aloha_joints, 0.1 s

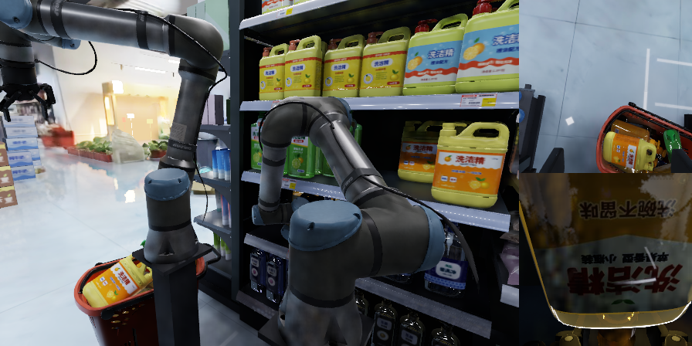R joints -43 -149 -98 -80 -47 -24, 733 97 197, 93 -1 38, 1 100 0, 52. L joints 50 -75 -100 -85 73 41, -184 667 530, 7 36 -93, 99 10 12, 88. Camera -396 -396 538, 77 60 -21, 61 -79 0
[0.873, -1.307, -1.748, -1.481, 1.274, 0.715, 1.00, -0.742, -2.599, -1.706, -1.392, -0.812, -0.421, 0.60]

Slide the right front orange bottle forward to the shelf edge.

[0.873, -1.307, -1.748, -1.481, 1.274, 0.715, 1.00, -0.747, -2.605, -1.693, -1.402, -0.817, -0.418, 0.60]
